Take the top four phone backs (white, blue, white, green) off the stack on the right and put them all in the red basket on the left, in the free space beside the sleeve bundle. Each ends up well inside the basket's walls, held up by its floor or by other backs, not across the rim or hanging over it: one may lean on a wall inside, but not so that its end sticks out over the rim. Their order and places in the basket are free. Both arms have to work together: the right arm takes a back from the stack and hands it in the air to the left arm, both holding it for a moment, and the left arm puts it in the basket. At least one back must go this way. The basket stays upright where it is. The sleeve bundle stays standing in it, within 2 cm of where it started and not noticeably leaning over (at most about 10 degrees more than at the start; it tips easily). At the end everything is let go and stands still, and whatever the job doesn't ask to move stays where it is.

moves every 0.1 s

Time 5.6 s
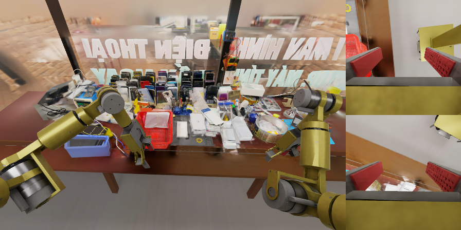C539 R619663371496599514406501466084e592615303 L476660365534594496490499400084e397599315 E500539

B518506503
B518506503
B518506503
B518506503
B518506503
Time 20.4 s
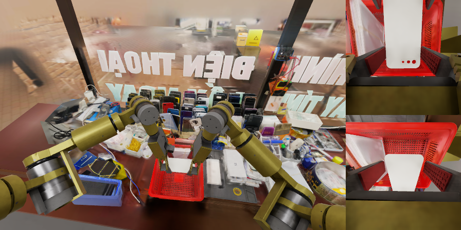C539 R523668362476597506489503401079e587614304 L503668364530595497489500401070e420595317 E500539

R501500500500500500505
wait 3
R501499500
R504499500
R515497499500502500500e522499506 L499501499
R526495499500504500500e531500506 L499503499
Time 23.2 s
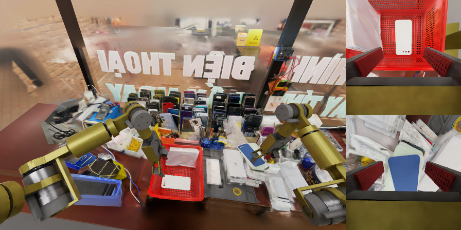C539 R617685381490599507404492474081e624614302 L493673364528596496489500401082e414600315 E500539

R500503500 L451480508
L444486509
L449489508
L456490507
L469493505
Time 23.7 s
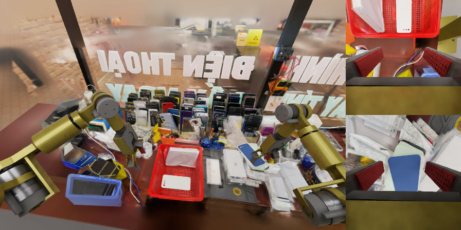C539 R617685381490599507404492474081e624614302 L467666368528596496490499401082e396601315 E500539

L480496503
L492497501
L498499501
hold
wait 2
R501504499
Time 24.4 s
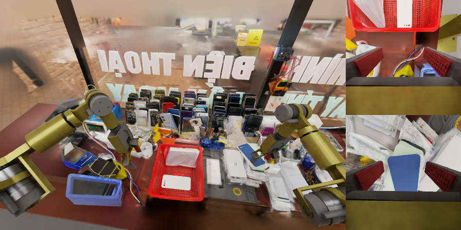C539 R617686381490599507404492474081e624614302 L464665368528596497490500401082e392600315 E500539

R501508498
R501509498499501500500
R501509498
R497505498
R493501497
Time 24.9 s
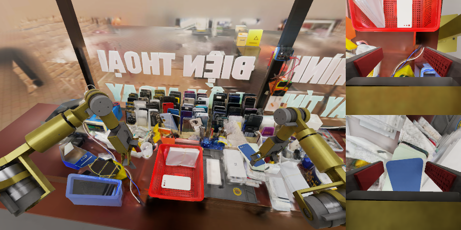C539 R617689380490599507403492475081e623616301 L464665368528596497490500401082e392600315 E500539

R490500496
R488501496
R492500498
R496500499
R498501501500500498500
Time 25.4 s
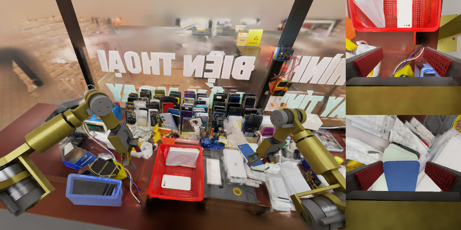C539 R613690379491599507403493475081e621617300 L464665368528596497490500401082e392600315 E500539

R499501504501500496500
R498501506502500494500
R498502506502500493500
R498501503501499497500
hold
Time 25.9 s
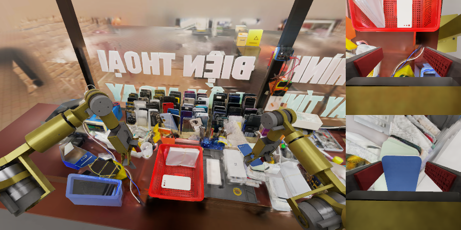C539 R613690381499600509403501475081e619618300 L464665368528596497490500401082e392600315 E500539

hold
hold
R503500501500501500500
R506499502500503500500
R504499501500502500495
R501500501500500500495
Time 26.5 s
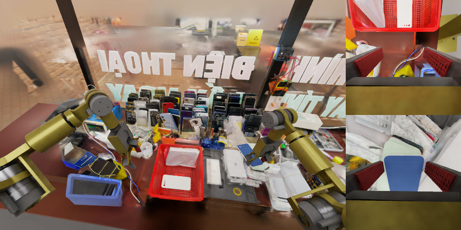C539 R614690382499600509403501477079e619618300 L464665368528596497490500401082e392600315 E500539

R500500500500500500495
R500500500500500500495
R500500500500500500495
R500500500500500500495
R500500500500500500495
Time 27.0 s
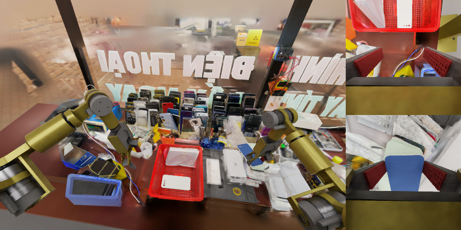C539 R614690382499600509403501477072e619617300 L464665368528596497490500401082e392600315 E500539

R500500499500500500495
R500500500500500500495
R500500500500500500495
R500500500500500500508
R500500500
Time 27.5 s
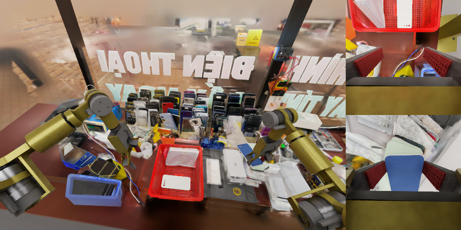C539 R614690382499600509403502477071e619617300 L464665368528596497490500401082e392600315 E500539

hold
hold
R500500500500500500490
hold
R500495500
R499490499
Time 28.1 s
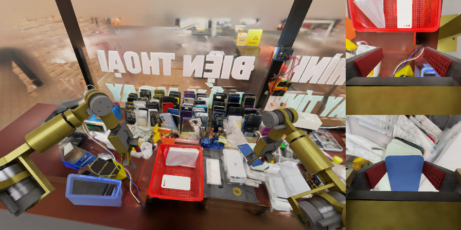C539 R614689381499600509403501477070e619617300 L464665368528596497490500401082e392600315 E500539

R495481495
R492472493
R484467488500498500490
R477463484500497500490
R467470483500492500490
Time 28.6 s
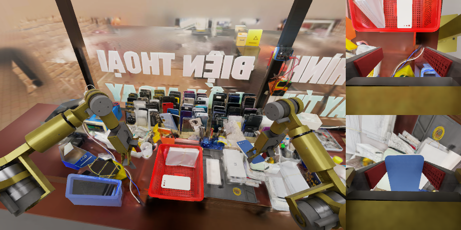C539 R606673375499600508404501473070e615618301 L464665368528596497490500401082e392600315 E500539

R459477485501487500490
R451486487500482500490
R445493490499478500490e473499504
R443496491499476500490e472498504
R441497491500475500490
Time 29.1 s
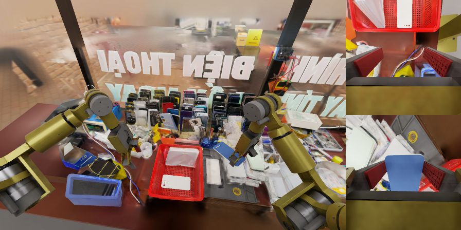C539 R578667369497600506421501438070e604617303 L464665368528596497490500401082e392600315 E500539

R441498490500475499490
R442498490499476499490
R442497491499476500490
R443497491500475500490e483482512
R443497490500475499490e483478513
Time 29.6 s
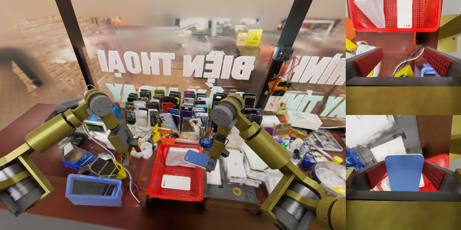C539 R546667363495600503459501409070e592611307 L464665368528596497490500401082e392600315 E500539

R445498491499476499490
R453505493499480499490
R461512494500483499490
R474525495500489500490e495492504
R486535497500495500490e503499502
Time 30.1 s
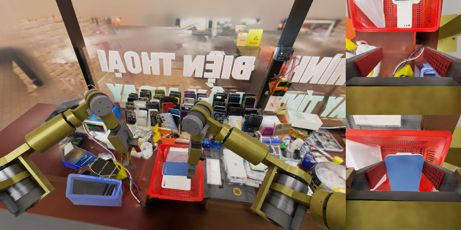C539 R524675360495600501490500401070e583604310 L464665368528596497490500401082e392600315 E500539

R499541500
R500544499
R501540498
R501534499
R500524499
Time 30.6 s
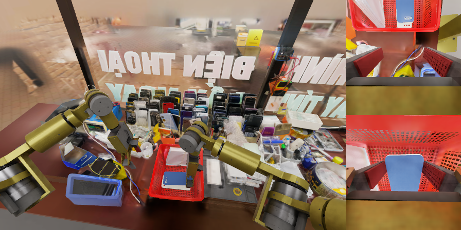C539 R525695361496600501490500400070e582608307 L464665368528596497490500401082e392600315 E500539

R500515499
R500509500
R500505500
R500502500
hold
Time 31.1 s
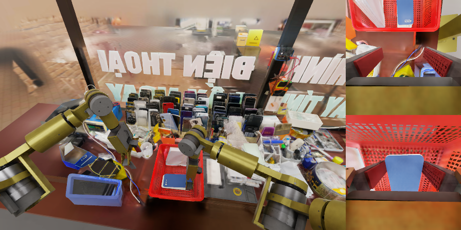C539 R524699360496600501490500400070e582609307 L464665368528596497490500401082e392600315 E500539

hold
hold
R500500500500500500514
R500500500500500500514
R500500500500500500512
R500500500500500500505
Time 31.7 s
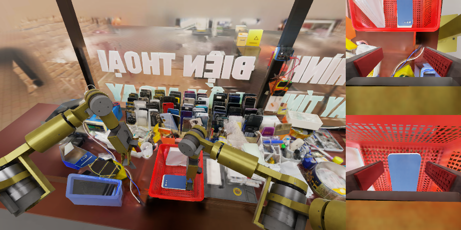C539 R524699360496600501490500400081e582609307 L464665368528596497490500401082e392600315 E500539

hold
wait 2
R500495500
R499489500
R500472500
R500457500
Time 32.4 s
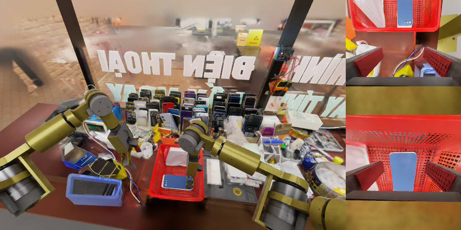C539 R524690360496600500491500400081e583607308 L464665368528596497490500401082e392600315 E500539

R503449502
R507444501
R514447500
R519451500
R515465501e517485512
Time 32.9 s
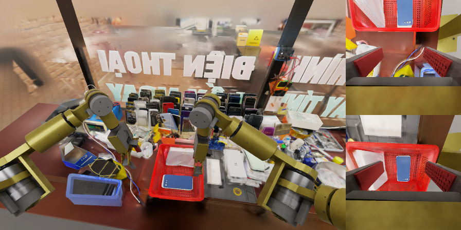C539 R531663359496600500491500400081e587601313 L464665368528596497490500401082e392600315 E500539

R510478501e515486510
R507489502
R501497501
hold
hold
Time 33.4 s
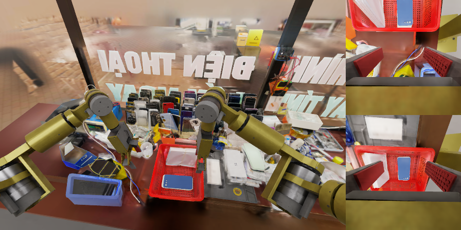C539 R533659360496600501491500400081e591598315 L464665368528596497490500401082e392600315 E500539

hold
hold
hold
hold
hold
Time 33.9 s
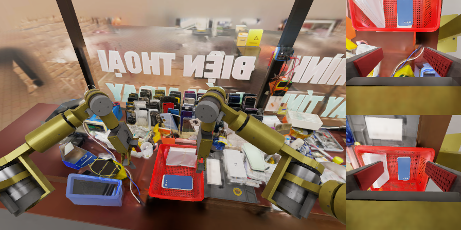C539 R533659360496600501491500400081e591598315 L464665368528596497490500401082e392600315 E500539

hold
hold
hold
hold
hold
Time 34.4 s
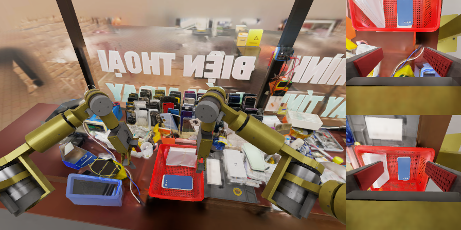C539 R533659360496600501491500400081e591598315 L464665368528596497490500401082e392600315 E500539

done
